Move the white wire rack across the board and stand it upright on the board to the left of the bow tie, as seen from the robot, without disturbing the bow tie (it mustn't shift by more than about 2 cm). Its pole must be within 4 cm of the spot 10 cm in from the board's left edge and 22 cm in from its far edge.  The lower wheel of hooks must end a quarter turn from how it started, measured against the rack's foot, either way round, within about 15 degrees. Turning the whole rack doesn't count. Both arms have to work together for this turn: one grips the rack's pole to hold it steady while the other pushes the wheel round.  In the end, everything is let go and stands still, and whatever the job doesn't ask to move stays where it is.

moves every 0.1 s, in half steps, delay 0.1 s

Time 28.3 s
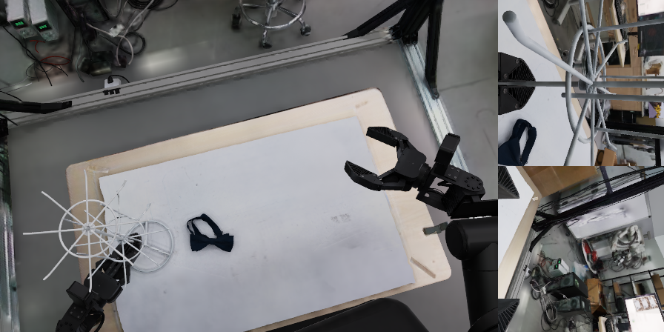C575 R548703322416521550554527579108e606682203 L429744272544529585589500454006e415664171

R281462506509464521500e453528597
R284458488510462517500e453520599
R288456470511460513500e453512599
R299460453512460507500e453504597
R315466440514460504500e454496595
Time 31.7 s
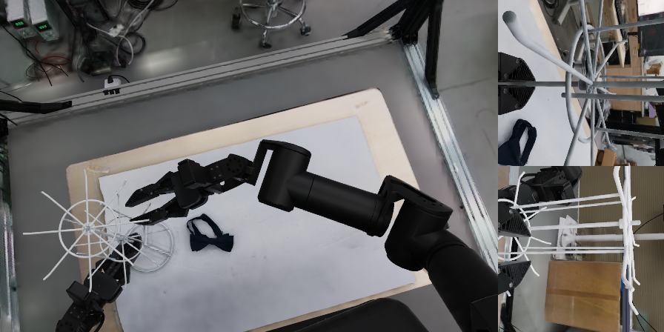C575 R434704282409526469468500595029e572674265 L429744272544529585589500454006e415664171

R488502493
R489502495
R489502495e494488515
R489500493e495486517
R493504496
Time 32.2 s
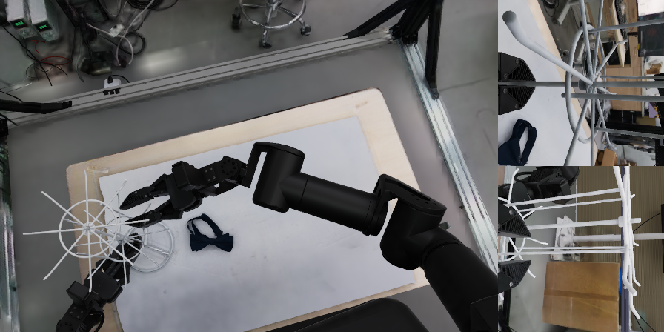C575 R431704281408525468468501595029e570673266 L429744272544529585589500454006e415664171

R493502496
R489500495
R489500495
R489502495
R491502495e494488513
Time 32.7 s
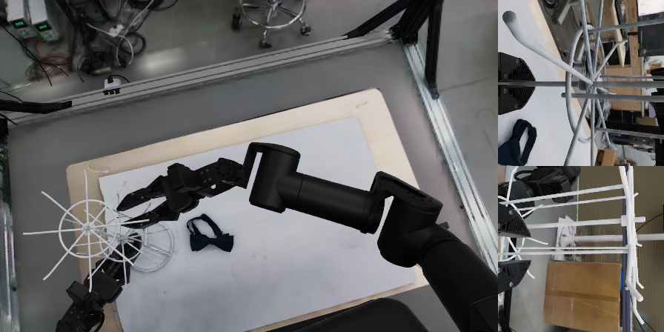C575 R430705280409526468467500595029e568672267 L429744272544529585589500454006e415664171

R489500495e494486515
R493502496
R495502497
R497498497
hold
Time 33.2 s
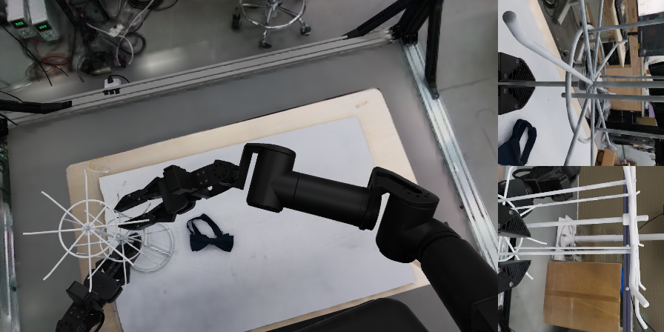C575 R428706280409526468467500595029e567671269 L429744272544529585589500454006e415664171

hold
R506498493500502500478
R513498489500502500478
R522502481500502500484
R524504480500504500500
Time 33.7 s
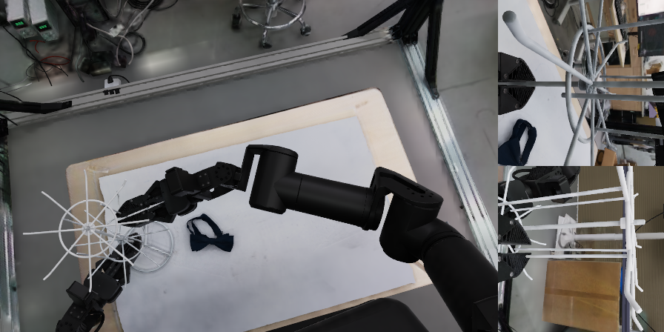C575 R430705279408526471469499595006e570671269 L429744272544529585589500454006e415664171

R524504473
R520502472498502499500e531500502
R517502476498504499500e528500503
R514502477
R512500478500502500500
